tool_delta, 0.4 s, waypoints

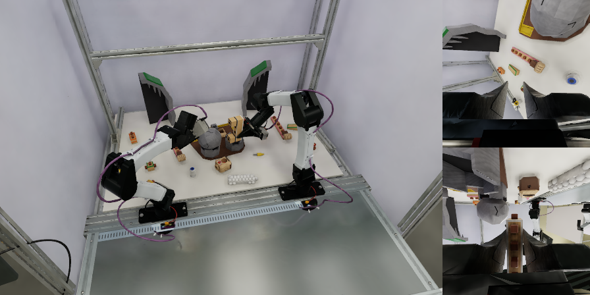R 72 850 988, -68 66 -31, 42 1 -91, 31. L -196 814 923, -6 59 81, 52 71 -48, 34. Camera 999, 0 69 73, 100 0 0

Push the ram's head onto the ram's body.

R500500500500500500469 L408483515473459462499
